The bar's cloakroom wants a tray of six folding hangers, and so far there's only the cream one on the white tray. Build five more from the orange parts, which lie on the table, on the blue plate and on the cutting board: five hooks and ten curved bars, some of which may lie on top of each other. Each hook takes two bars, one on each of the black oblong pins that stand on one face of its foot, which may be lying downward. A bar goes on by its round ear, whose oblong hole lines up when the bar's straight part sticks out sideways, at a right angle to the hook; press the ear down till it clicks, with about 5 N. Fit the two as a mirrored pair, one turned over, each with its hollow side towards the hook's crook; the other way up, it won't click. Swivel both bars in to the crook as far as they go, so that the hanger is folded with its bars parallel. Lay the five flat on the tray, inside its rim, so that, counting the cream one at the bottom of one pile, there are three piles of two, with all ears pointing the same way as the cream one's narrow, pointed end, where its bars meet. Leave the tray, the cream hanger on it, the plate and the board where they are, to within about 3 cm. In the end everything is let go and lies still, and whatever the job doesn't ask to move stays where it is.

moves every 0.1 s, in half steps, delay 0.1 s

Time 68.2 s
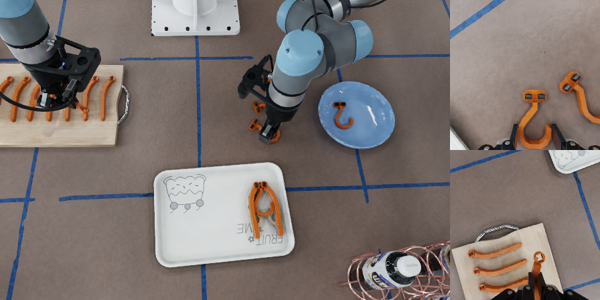C566 R425670355500600500473500404010 L540699355500600500553500585050

L500500500500500500460
L500484500500500500460
L500468500500500500460
L487428501500508500460
L474394500500514500490
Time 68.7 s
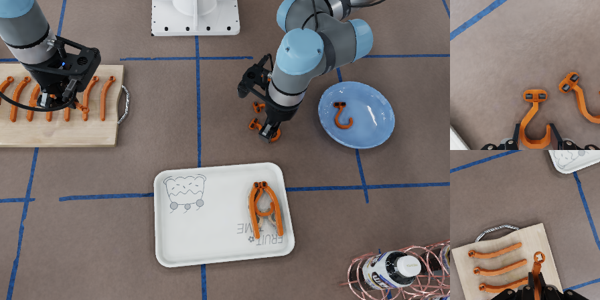C566 R425670355500600500473500404010 L539698356500600500553500585045

L425402498500542500490
L374420498499568502490
L332452500499592502490
L303478503499608502490
L289496505500616500490
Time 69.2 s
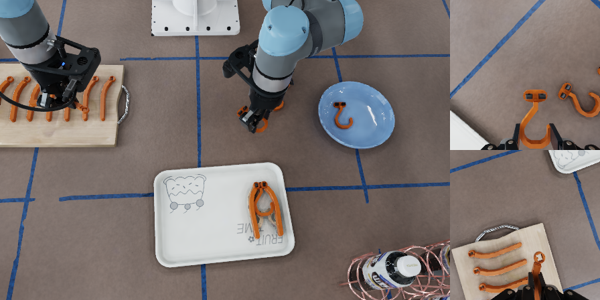C566 R425671355500600500473500404010 L527686356500600500572500569045

L283504505500618500490
L304526505500606500490
L330546506500592500490
L381562503500564500490
L425572503500540500490
